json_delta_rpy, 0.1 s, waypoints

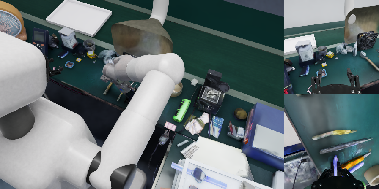R 400 -73 22, 16 -23 -96, 96 -18 20, 9. L 362 329 139, 93 -26 -27, -28 -96 -3, 70. Camera -62 -342 966, 46 23 -86, 43 -90 -1

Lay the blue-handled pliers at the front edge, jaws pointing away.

{"right": {"position": {"x": 2.0, "y": -0.8, "z": 37.8}, "rotation": {"roll": 0.3, "pitch": -0.1, "yaw": -0.2}, "grip": 0.00}}
